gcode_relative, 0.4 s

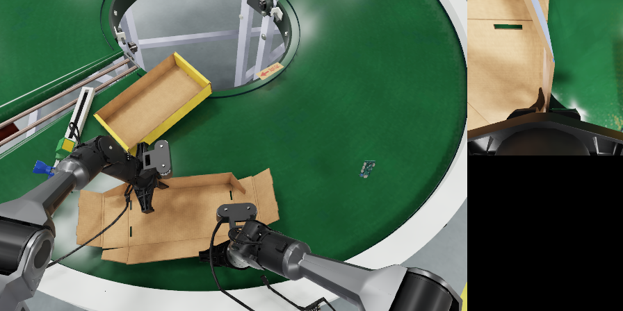R 194 -52 33, 14 7 -99, -9 99 6, 71. L 370 118 30, 11 -46 -88, 99 14 5, 3. Camera -2 2 850, 48 -6 -88, -2 -100 5

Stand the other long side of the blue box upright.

T1 G91 G1 X19.8 Y1.3 Z15.2 A-0.1 B0.1 C0.0 S70.4
T2 G91 G1 X0.7 Y0.1 Z0.2 A-0.3 B-0.4 C0.5 S0.0
